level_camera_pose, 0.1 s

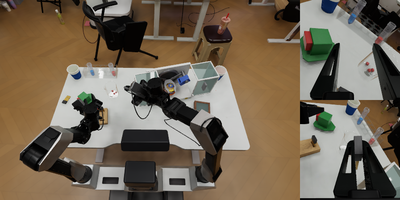R -103 620 429, -84 23 49, 40 -36 84, 10. L -322 730 442, -38 16 91, 80 -42 42, 43. Camera 896, 1 86 51, 100 -1 0
R474655357416523549540464584010 L419683360462516591580458542043

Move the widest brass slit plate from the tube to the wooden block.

R459663353407522529523475594000 L408670367448511585562436545043
